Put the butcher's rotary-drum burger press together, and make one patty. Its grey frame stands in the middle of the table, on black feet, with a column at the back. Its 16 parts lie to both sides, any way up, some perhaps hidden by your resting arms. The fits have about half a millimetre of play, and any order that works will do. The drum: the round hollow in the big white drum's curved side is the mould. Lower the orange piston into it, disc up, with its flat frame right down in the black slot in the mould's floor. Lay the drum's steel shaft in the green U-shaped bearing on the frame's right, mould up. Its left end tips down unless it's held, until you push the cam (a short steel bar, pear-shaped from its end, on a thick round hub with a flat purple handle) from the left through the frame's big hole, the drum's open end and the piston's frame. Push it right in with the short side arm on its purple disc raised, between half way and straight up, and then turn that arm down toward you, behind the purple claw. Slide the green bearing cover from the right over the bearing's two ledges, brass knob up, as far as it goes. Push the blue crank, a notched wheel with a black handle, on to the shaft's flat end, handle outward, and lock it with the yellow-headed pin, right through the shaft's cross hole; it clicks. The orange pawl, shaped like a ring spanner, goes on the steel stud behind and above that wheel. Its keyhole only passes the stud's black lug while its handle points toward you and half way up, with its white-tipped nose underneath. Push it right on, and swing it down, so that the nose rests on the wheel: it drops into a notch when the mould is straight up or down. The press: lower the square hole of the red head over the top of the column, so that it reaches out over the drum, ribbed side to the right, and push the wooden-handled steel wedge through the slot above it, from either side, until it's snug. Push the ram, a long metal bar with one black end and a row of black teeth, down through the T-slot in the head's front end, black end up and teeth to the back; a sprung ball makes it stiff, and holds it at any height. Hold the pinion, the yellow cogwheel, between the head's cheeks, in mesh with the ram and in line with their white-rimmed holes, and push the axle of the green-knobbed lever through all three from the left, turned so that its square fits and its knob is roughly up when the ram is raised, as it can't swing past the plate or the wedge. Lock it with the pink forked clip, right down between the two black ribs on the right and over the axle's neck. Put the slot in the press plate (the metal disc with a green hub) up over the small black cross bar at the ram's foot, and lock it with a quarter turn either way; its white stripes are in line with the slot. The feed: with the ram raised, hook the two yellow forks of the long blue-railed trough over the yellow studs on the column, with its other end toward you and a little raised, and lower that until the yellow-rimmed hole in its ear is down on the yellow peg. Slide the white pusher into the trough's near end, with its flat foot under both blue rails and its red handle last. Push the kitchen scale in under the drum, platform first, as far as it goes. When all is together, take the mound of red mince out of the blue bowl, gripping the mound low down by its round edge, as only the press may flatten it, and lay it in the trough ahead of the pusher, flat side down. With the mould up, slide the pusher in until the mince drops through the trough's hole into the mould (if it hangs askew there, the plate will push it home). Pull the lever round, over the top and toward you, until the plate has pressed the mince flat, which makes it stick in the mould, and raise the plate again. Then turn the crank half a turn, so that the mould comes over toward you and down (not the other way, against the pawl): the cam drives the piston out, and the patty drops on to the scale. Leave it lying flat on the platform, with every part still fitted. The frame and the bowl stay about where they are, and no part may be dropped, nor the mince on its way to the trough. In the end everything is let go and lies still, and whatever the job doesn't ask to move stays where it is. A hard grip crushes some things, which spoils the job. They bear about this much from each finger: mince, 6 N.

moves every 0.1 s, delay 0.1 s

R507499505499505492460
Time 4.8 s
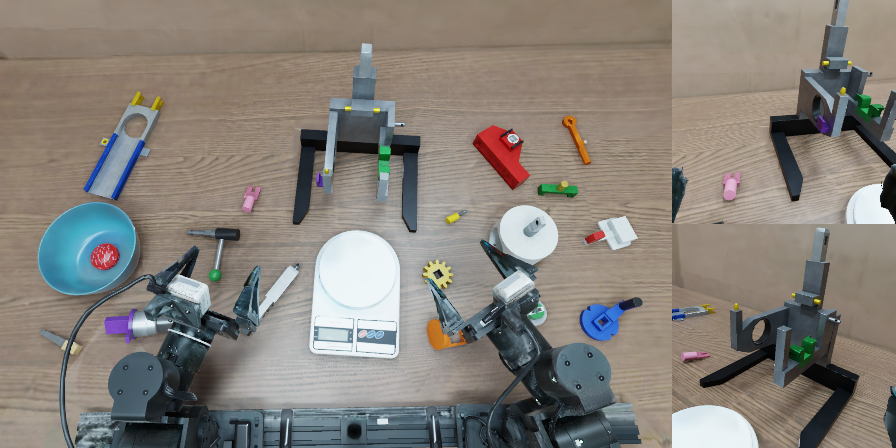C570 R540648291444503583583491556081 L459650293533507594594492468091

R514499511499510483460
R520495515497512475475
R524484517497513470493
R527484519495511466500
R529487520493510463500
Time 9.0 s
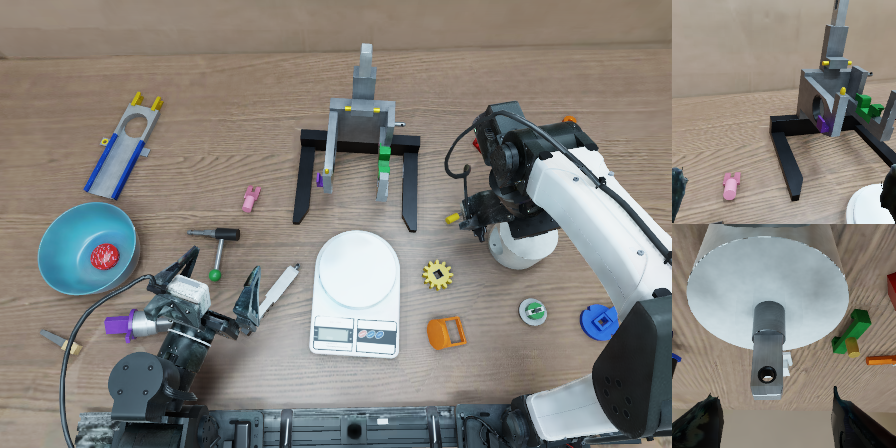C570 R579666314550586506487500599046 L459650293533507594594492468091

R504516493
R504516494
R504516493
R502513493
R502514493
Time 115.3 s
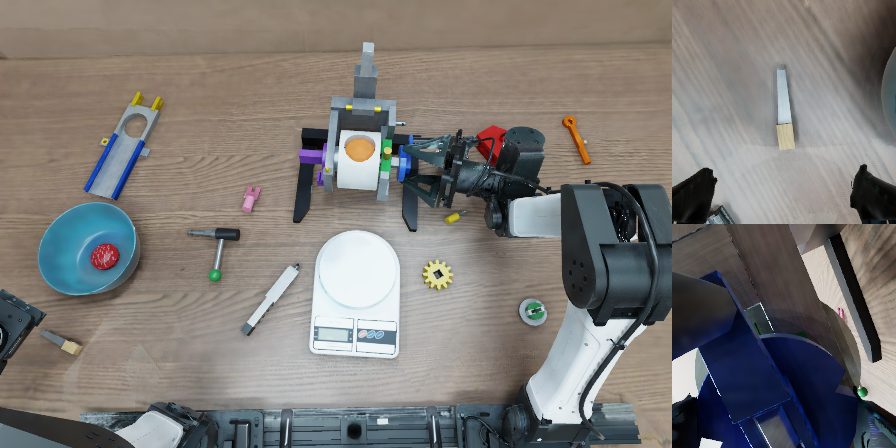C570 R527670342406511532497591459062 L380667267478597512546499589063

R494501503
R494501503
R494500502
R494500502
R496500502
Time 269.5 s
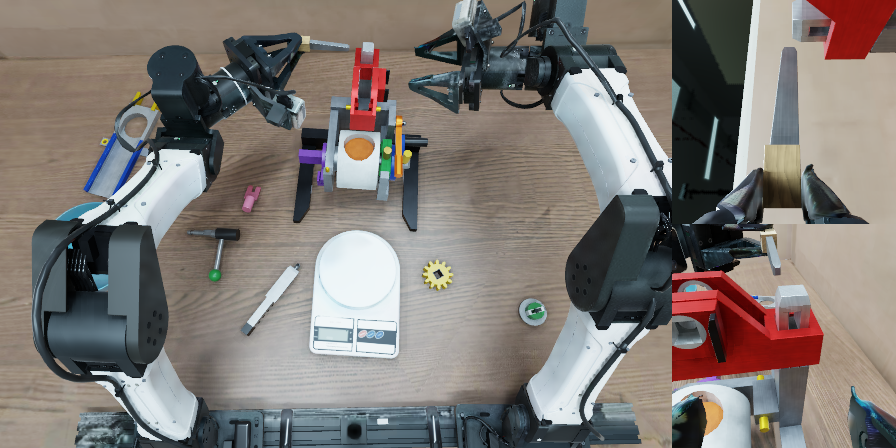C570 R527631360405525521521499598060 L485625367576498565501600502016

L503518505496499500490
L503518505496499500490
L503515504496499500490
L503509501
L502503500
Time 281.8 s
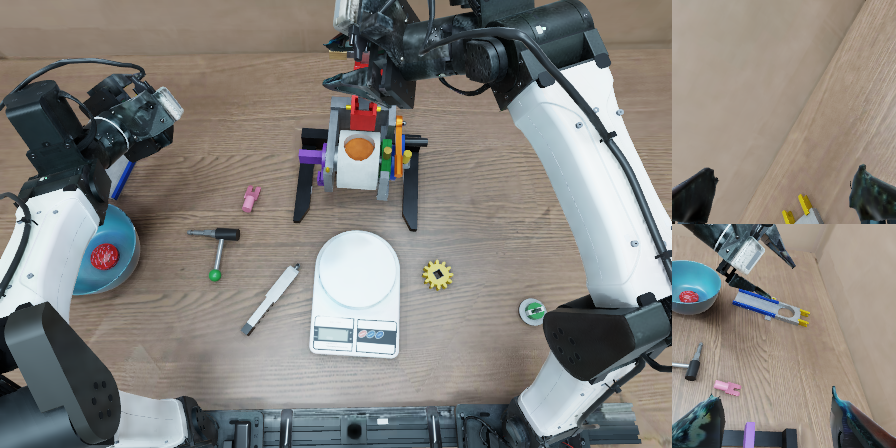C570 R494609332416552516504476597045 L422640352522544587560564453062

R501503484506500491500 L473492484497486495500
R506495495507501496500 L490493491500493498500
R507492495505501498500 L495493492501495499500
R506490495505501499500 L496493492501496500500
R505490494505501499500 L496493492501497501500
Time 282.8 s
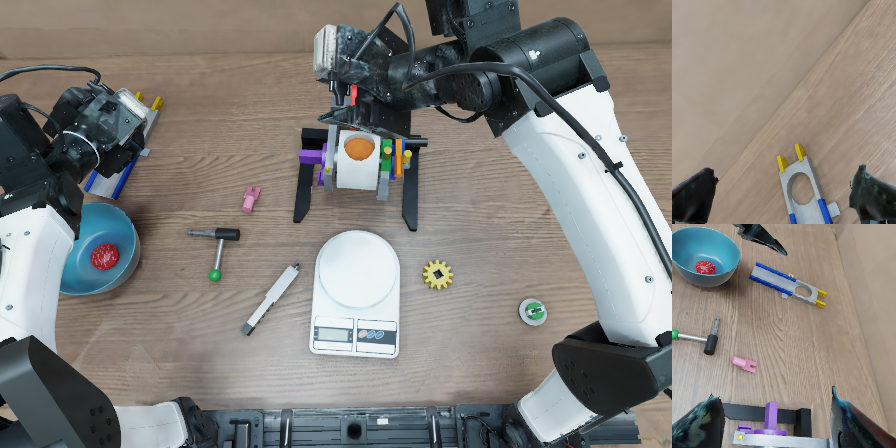C570 R495608329419556520502469595045 L418638349515544588566562457062

R499502501
hold
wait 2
R497513480497496493500 L480504484494490494500
R495527459494492486500 L461508468488480489500
R495536443493487482500 L449507454485472485500
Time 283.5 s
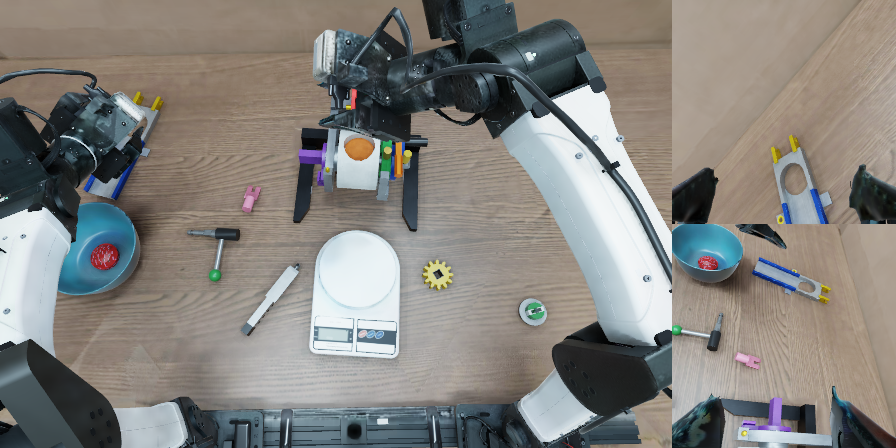C570 R495613324423562514498475597045 L412641343510551585573555459062

R497535440496485482500 L449505450485470484500
R504535442497484482500 L455504447486469484500
R508537443496483481500 L458503446487468484500
R512538444495481482500 L464500443488467485500
R514540445494479482500 L468498441489466485500
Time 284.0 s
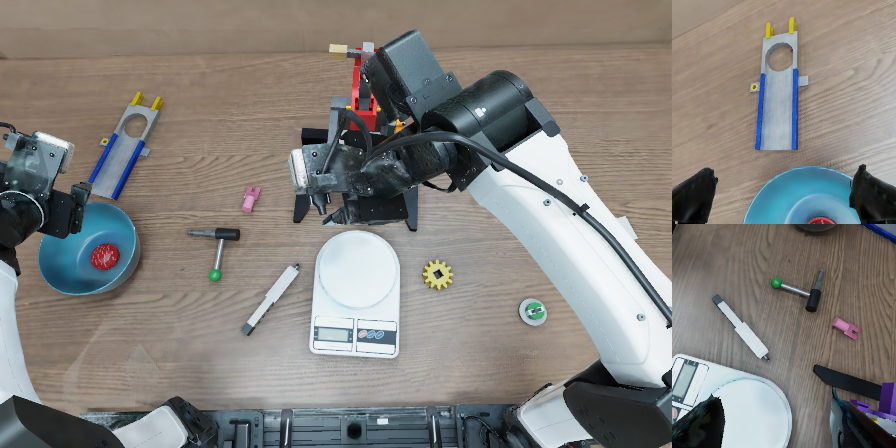C570 R497631296444582487469494595045 L394647314490574567597522489062

R516541446493478482500 L475496440489467486500
R517541447493477481500 L480496439489468487500
R518543451493476479500 L486494445491471489500
R519544455494475478500 L489491451492473491500
R513546469497476476500 L493490461494478493500
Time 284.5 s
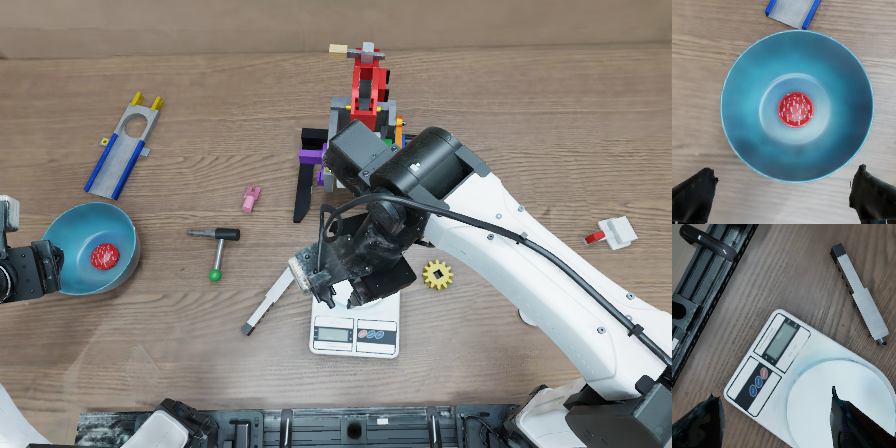C570 R502646276472590466446514583045 L391649288486587546597503524062

R508549481500477473500 L495490468495482495500
R493553497507479472500 L496490477496487497500
R482552508513480472500 L497491483497490498500
R464545520521483478500 L495490493499494500500
R454540527526486484500 L494491499501497502500
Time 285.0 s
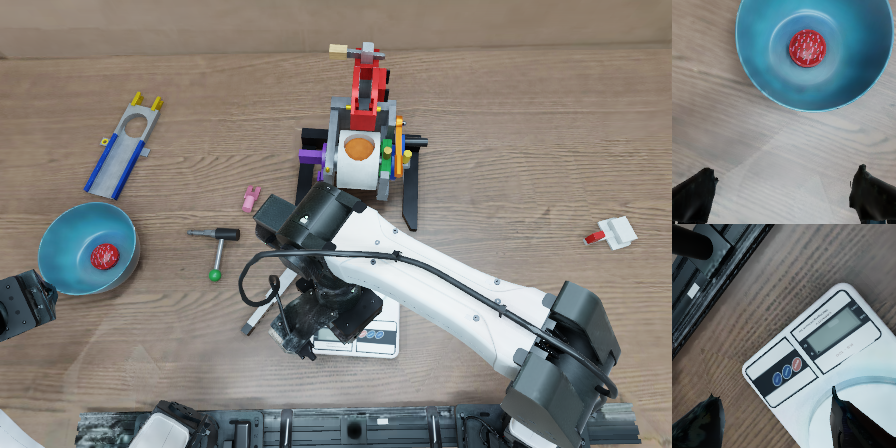C570 R497665271513595471430529565045 L393649276486592536591497542062

R448534528528491490500 L493491503502499503500
R447531527528493493500 L493491504502499503500
R450526522526496496500 L494492504
R454523518524498498500 L493493504
R462518514520499499500 L494493504
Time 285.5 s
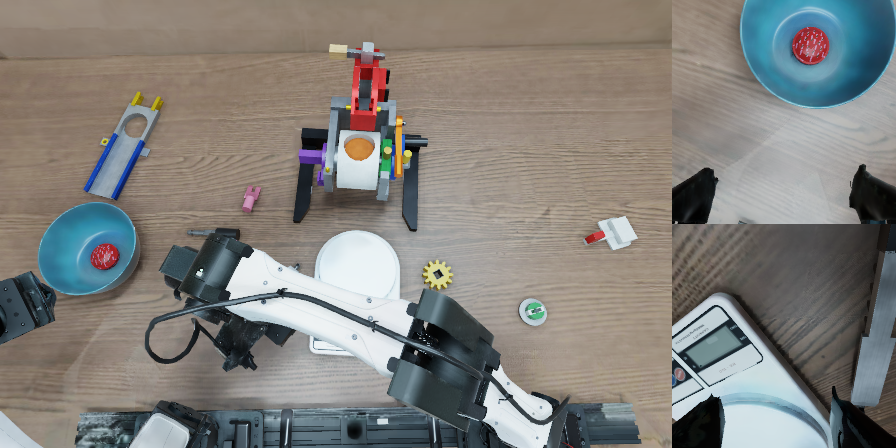C570 R474677278520598507423511562045 L392648276485592537590498543062

R468515512518500500500 L495495503
R474513508514500501500 L497498502
R477512505511501501500 L498500501
R485510504507501500500
R491510503504501499500
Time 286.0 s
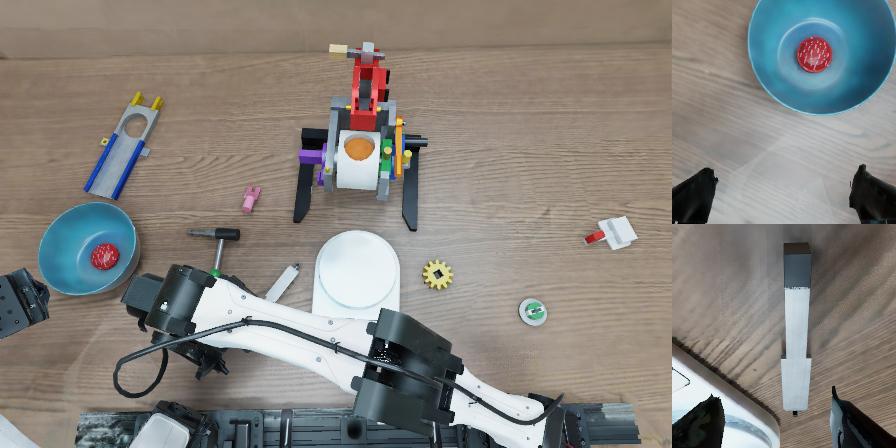C570 R465679279517596521421500562045 L391646277483591538590499543062

R495509503503501499500 L500502501
R495509503 L500502500
R496509502
R497509501
R497508500
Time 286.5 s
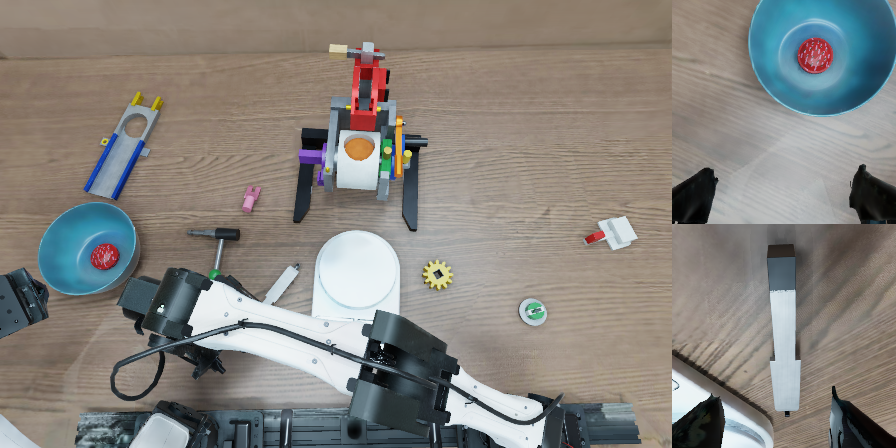C570 R465681280517596522422499562045 L391647277483591538590499543062

R498505500
hold
hold
hold
hold
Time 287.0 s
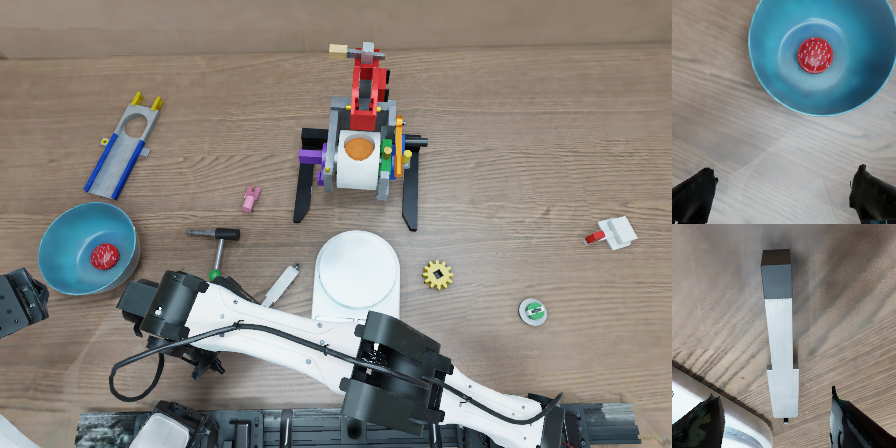C570 R464682280518596523422499563045 L391647277483591538590499543062

hold
R502507503499498499500
R504515506498496499500
R507522507498496498500
R514527506497495495500
R514520505497497495500
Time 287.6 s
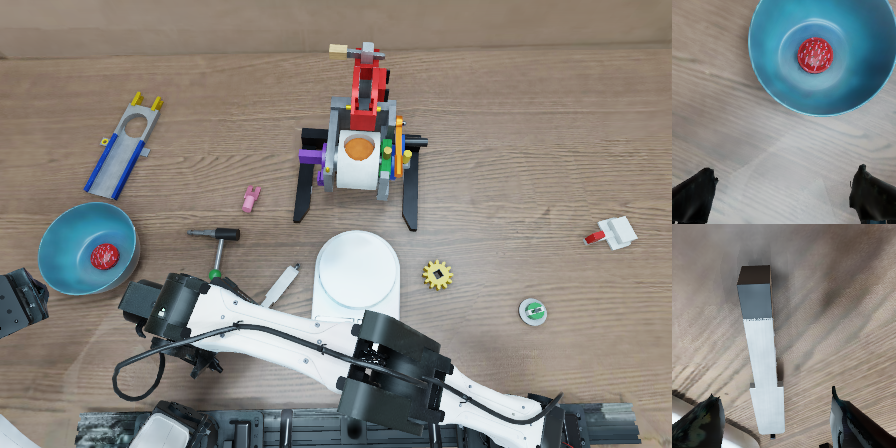C570 R463687281514596524420497560045 L391647277483591538590499543062

R514518506497498496500
R512517505498498497500
R513518503497498496500
R513515503497499496500
R511512503498499496500
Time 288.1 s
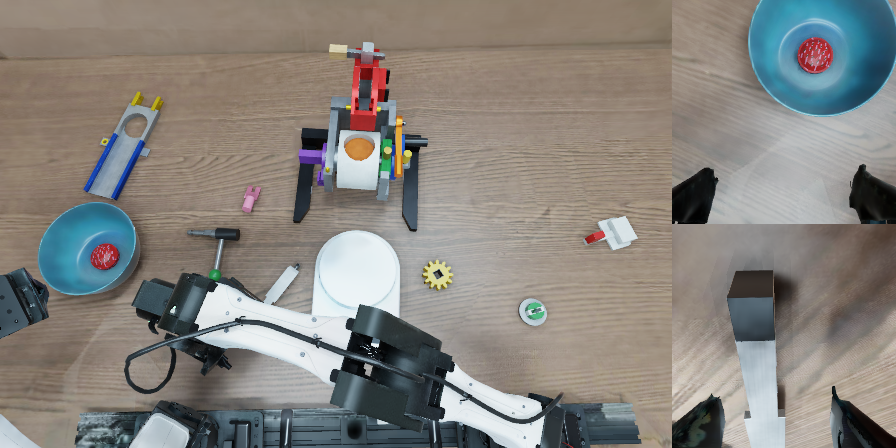C570 R463691283514596524420497560045 L391647277483591538590499543062

R512514503498499496500
R512516503498499496500
R513517503498499496500
R513517504498499496500
R514514503497499496500
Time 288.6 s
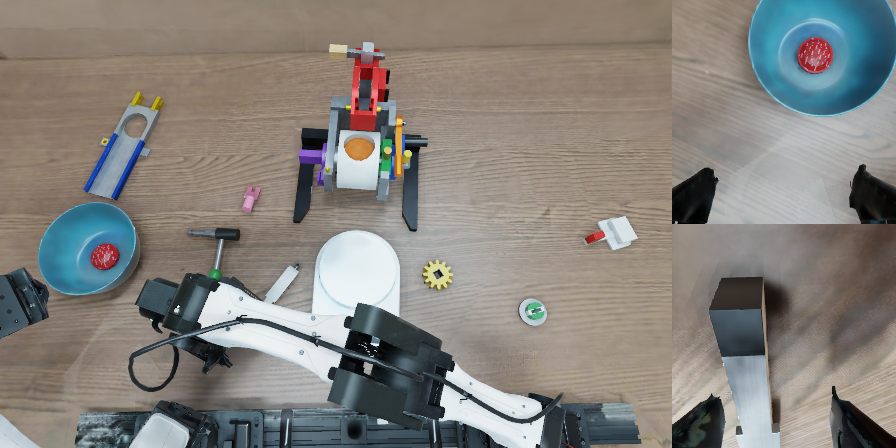C570 R463693283513596524420495560045 L391647277483591538590499543062

R513511502497499495500
R513510501497499495500
R511509501498499496500
R510508501498499497500
R511507501498499496500
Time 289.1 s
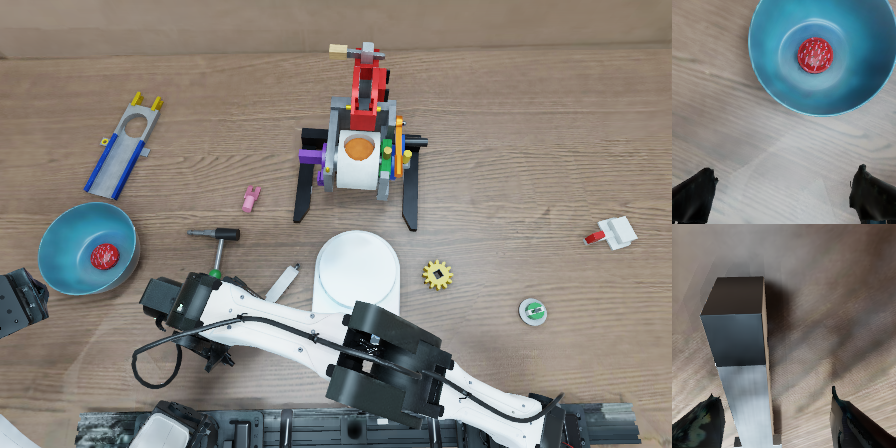C570 R464695284515596524420497559045 L391647277483591538590499543062

R509505501498499497500
R505503501
R503502499
R502501498
R501501498
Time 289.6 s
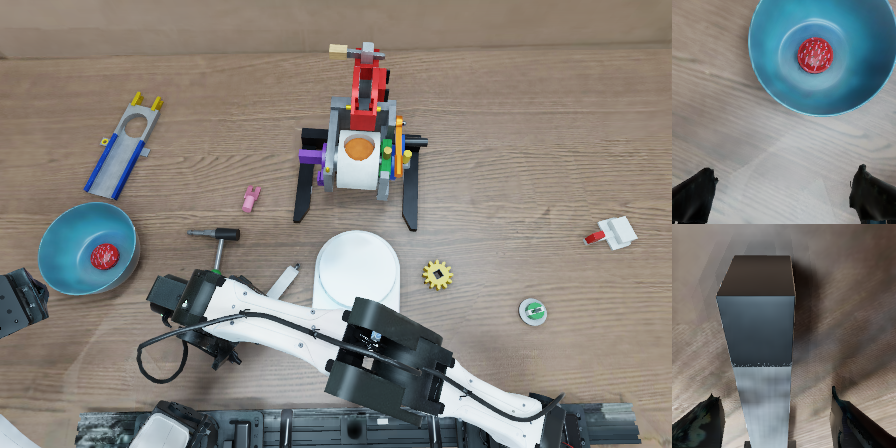C570 R466696284517596523419500559045 L391647277483591538590499543062

hold
R499498499
R498498500
R498498500
R498498500
R498498500
R498498500
R499498500
R498498500500500501460
R499498500500500501460
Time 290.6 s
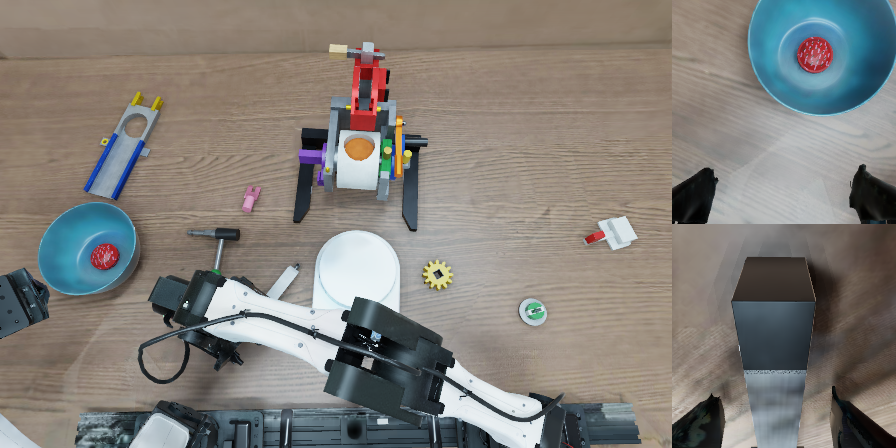C570 R467697284517596523419500559022 L391647277483591538590499543062

R499498500500501501479
R499498500500500500487
R499498500500500500487
R498498501500500501487
R497489501
R496479501501500502490
R497469501
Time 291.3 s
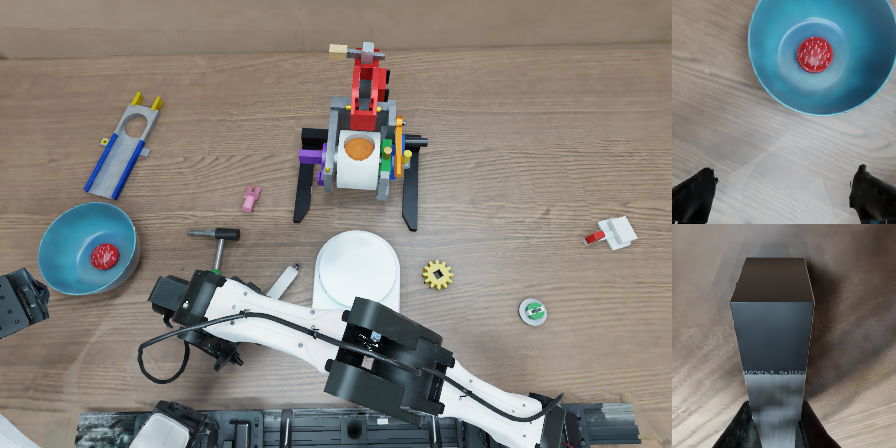C570 R467696283517596521419502559014 L391647277483591538590499543062

R498461502501500502490
R497465502502500503490
R492471504503500505490
R494478504503500505490
R495479504503500504490
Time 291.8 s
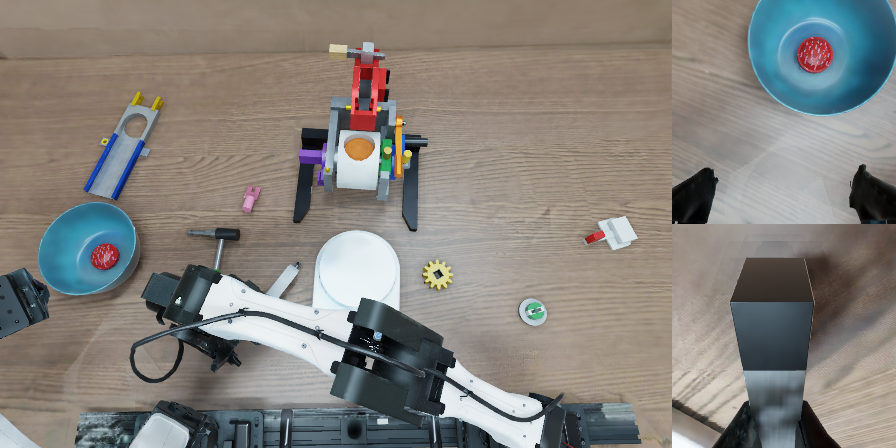C570 R467691283519596520419504559014 L391647277483591538590499543062

R495480503503500504490
R495480503503500504490
R495482503502500504490
R496485503502500503490
R498492502
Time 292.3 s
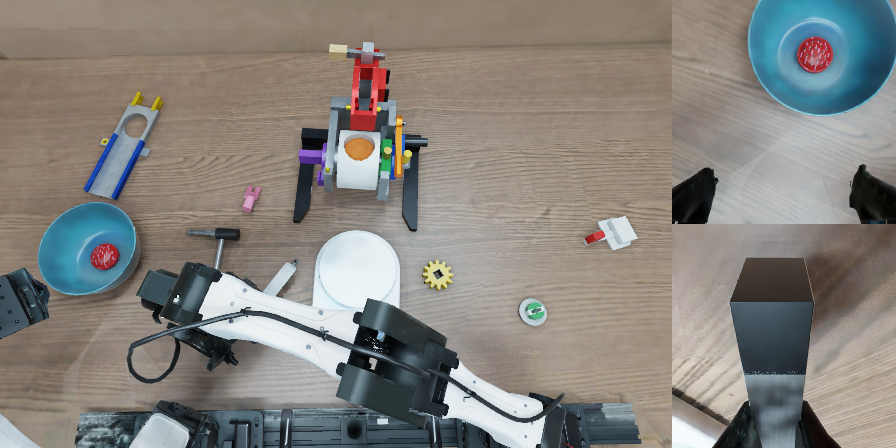C570 R466687284516596521419500559014 L391647277483591538590499543062

R501499501
R502502501
R502502501
R502502501
R501502501
R501502500
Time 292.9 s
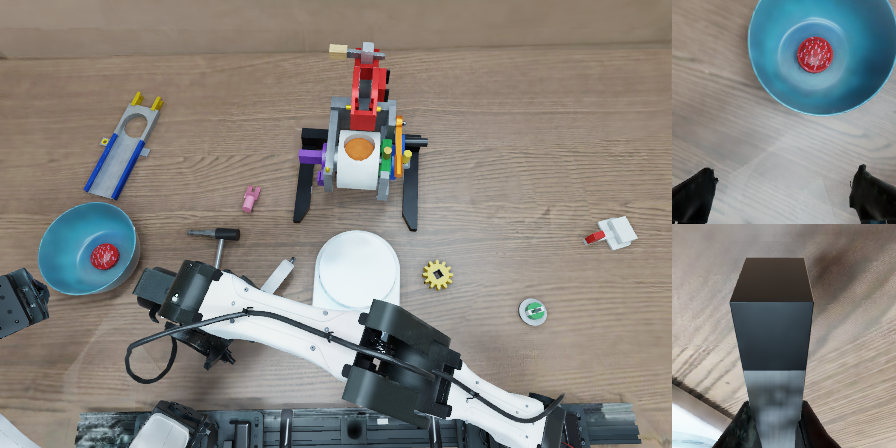C570 R466686284516596522419499559014 L391647277483591538590499543062

R501503500
R501503500
R501502500
R501502500
R501494508503506503490 L506497515503509498500
R502486515507513507490 L513494529506517497500
R503476525511520512490 L519488544509525496500
R504467531513525515490 L523479555512530497500
R508458535515528518490 L529474562515533497500
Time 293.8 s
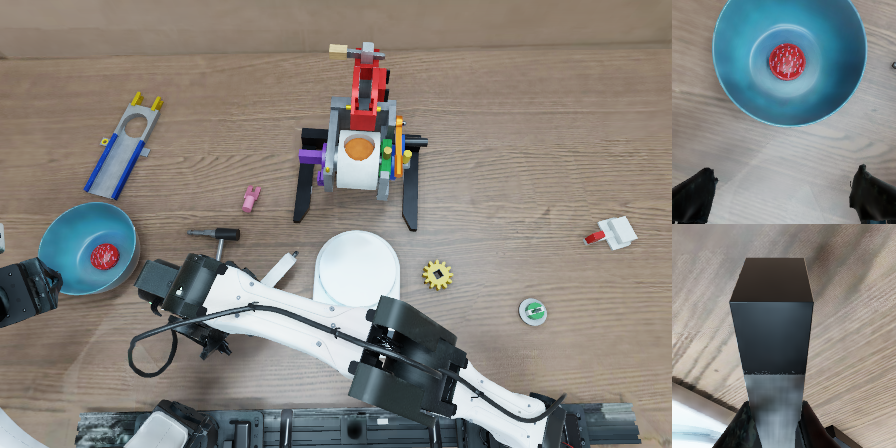C570 R466680290511595528429488569014 L395647287496590543596492526062

R509455537516531520490 L534473564516536496500
R513453537516533522490 L541474563516537494500
R515453536517533523490 L545473562517537494500
R519452533516533524490 L550473559518536493500
R521452531515533524490 L553473557518536492500
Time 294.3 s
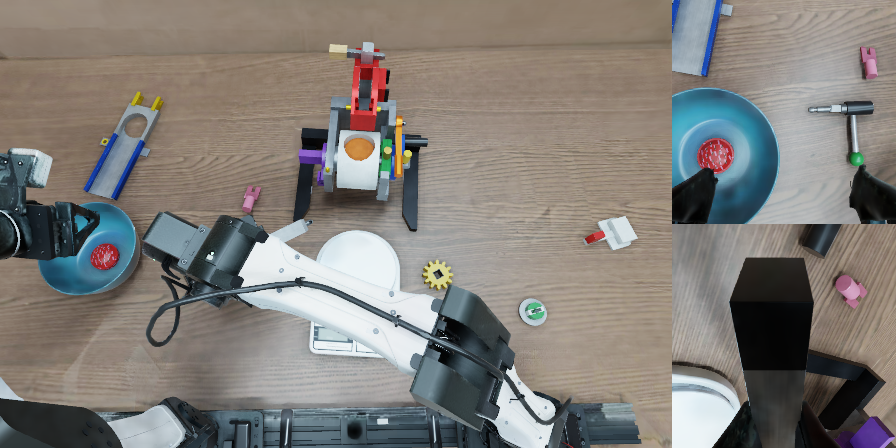C570 R469659306496587549472452583014 L412641313529581552595482474062

R522451529515533525490 L557474552518535491500
R523451528515533526490 L560474550519535491500
R526451525514533527490 L563474544519534490500
R528451524514533528490 L566474541519533489500
R529452522514532529490 L568475535519532487500
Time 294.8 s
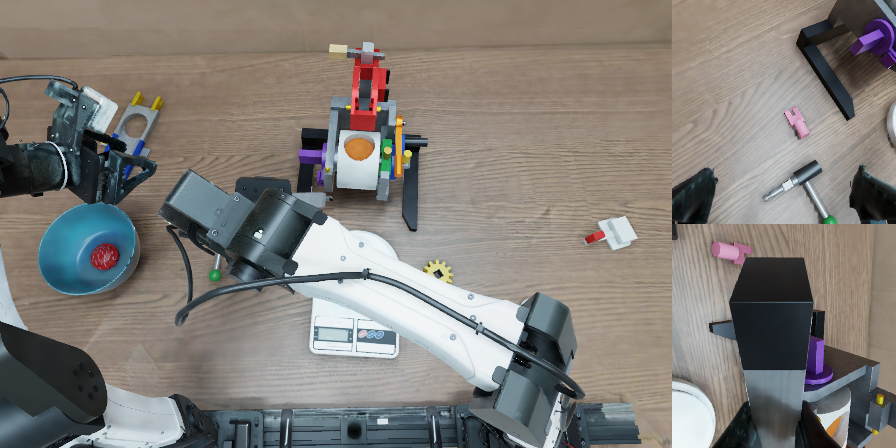C570 R476640315491575565518437575014 L432637331557568546575481437062

R530453520514531530490 L570476532518532486500
R532455519513530530490 L571476526518531485500
R532457518513530530490 L572476523519530485500
R533458519512529531490 L572477517518529484500
R533460519512528532490 L572478514517528483500
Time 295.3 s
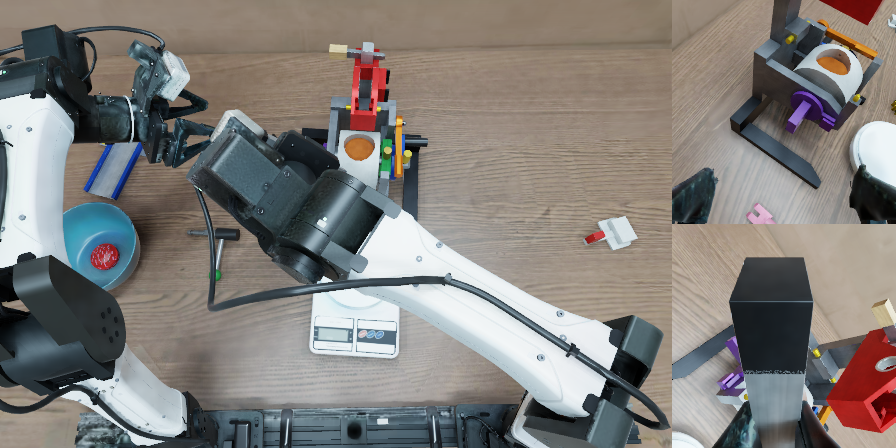C570 R487618324491556582569444546014 L463633342584548527537485408062

R533463521512526532490 L568481509515526483500
R533465521513525532490 L564483505513523484500
R532469522512523530490 L555484502511520485500
R531474523511522528490 L548485500510517486500
R528479524510519526490 L537488500508513489500
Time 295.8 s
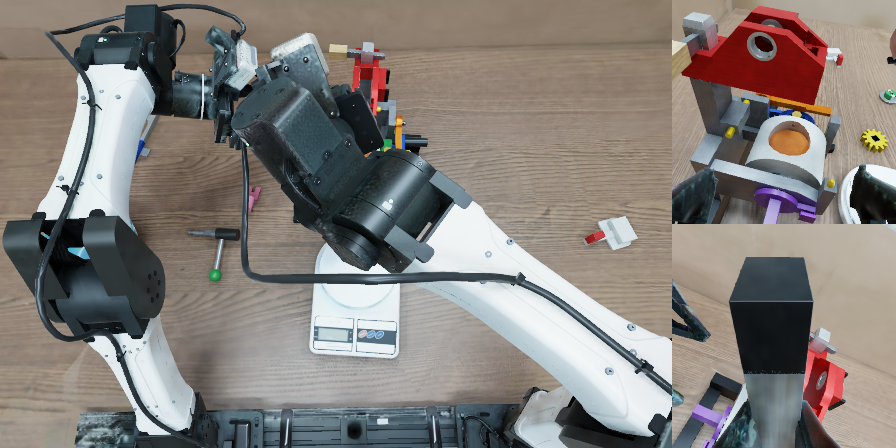C570 R498603332496540592594470517014 L484632345594533508511492401062

R526483525510517524490 L529490499506510491500
R523490522509514520490 L519489499505506493500
R521495520508512517490 L511490500504504495500
R516503516506509513490 L507491500502503496500
R513509513505507510490 L506491500502502496500
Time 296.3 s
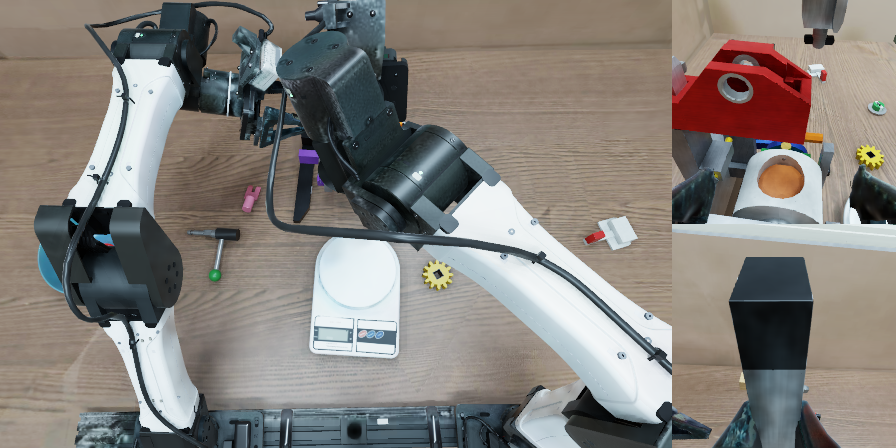C570 R506597342504528596600495497014 L490631344596529502504494400062

R508513507502505506490 L506492501503502496500
R505514503501503503490 L505493500502502496500
R503512501501502503490 L505494500501502497500
R503513500 L503496500
R503511500 L502498500
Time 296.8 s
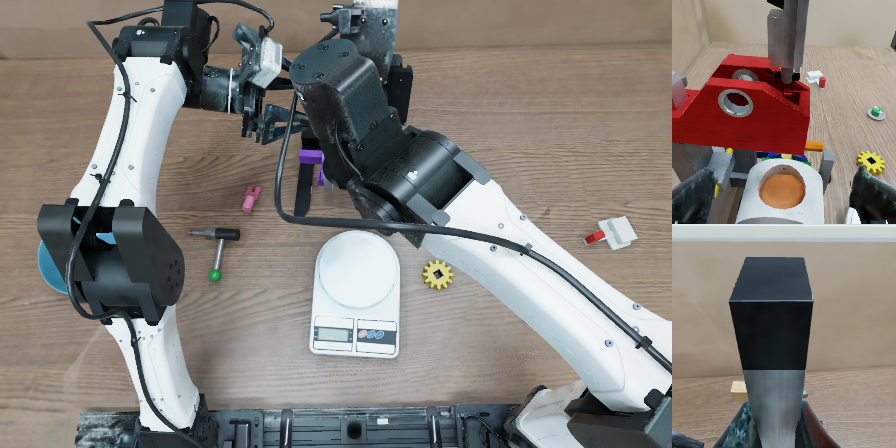C570 R507603344506527596600498494014 L492629345597526501502496400062

R503510500
R503506500
R504504499
R504501499502501502490
R504500500502501502490
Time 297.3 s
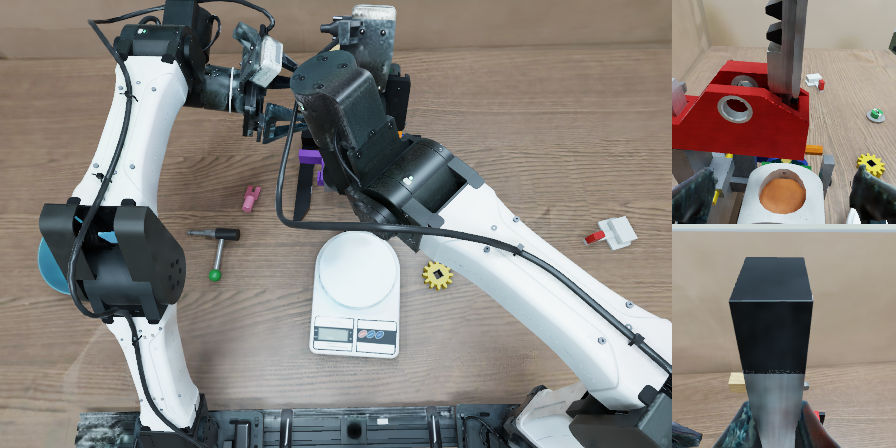C570 R507605344506526596600499494014 L492629345597525501502497400062

R503501500
R503501500
R503501500
R502500500
hold
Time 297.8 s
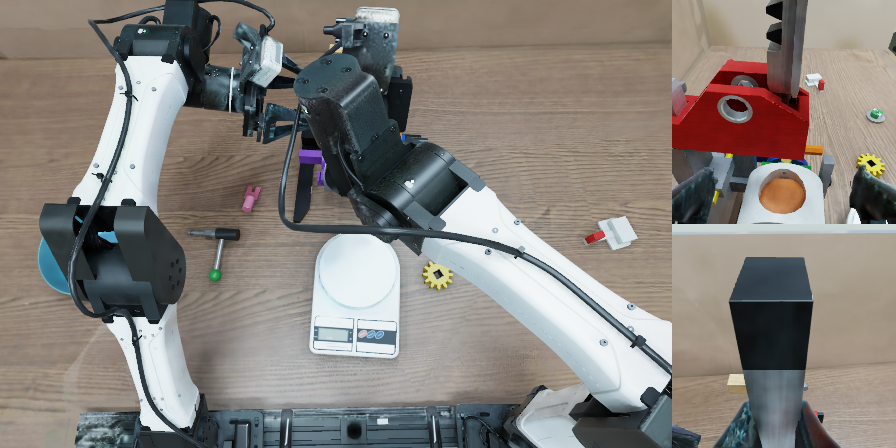C570 R508605344506525596600500494014 L492629345597525501502497400062

hold
hold
hold
R500504500
R500507499
R501509499
